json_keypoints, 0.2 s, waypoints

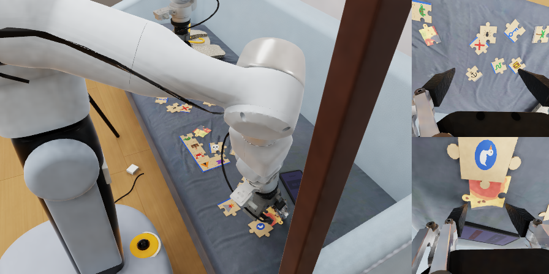R 509 -186 10, 37 10 -92, -26 97 0, 61. L 464 435 181, 0 0 -100, -19 98 0, 97. Camera 81 -682 823, 30 70 -64, 92 -40 -1
{"right": {"points": [464.5, -197.1, 121.2, 519.2, -225.1, 10.4, 498.3, -146.4, 10.1]}, "left": {"points": [463.9, 435.7, 300.7, 452.6, 492.9, 180.5, 474.7, 377.6, 180.9]}}

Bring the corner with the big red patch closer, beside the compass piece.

{"right": {"points": [464.8, -196.9, 121.4, 516.1, -214.8, 10.2, 500.5, -156.2, 10.1]}, "left": {"points": [464.0, 435.6, 300.7, 452.5, 492.9, 180.5, 474.6, 377.6, 180.8]}}
